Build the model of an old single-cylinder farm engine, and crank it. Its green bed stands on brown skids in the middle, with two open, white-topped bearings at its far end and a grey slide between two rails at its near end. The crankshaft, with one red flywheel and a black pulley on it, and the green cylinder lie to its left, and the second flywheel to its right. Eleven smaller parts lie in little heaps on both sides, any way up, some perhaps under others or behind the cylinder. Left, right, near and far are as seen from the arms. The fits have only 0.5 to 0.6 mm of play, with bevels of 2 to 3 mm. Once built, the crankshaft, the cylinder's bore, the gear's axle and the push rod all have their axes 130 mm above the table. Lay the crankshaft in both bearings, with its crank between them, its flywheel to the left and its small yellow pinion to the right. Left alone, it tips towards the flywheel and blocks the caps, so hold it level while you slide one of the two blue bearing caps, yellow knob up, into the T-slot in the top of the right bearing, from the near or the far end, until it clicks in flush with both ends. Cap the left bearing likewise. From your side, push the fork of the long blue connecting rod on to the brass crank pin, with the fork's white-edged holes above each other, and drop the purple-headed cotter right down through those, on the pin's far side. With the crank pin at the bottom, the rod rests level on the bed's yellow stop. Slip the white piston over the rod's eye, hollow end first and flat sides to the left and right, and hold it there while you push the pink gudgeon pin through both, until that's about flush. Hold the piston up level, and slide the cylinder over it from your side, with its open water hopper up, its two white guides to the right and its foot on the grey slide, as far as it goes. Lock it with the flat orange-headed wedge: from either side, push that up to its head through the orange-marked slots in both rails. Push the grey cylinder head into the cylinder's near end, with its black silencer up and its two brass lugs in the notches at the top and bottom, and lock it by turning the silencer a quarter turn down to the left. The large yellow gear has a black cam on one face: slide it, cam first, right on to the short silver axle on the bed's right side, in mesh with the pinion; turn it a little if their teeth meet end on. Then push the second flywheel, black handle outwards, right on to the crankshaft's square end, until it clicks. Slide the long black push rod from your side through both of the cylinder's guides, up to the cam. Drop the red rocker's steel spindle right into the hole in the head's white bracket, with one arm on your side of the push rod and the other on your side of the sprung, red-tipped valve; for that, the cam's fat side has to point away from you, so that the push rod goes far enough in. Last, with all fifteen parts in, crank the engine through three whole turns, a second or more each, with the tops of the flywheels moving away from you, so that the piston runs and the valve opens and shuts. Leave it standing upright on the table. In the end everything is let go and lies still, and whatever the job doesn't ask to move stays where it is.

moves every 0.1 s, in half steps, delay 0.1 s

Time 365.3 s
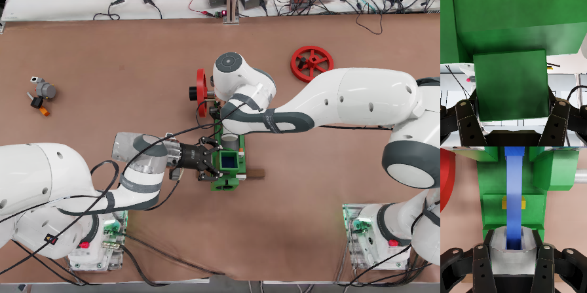C571 R502732354501600498600499502047e593615296 L503710312587549503497498600070e389592257

L510486494
L508486492
L508486492
L508486492
L508486492
L508486492
L508486492
L508486492
L508486492
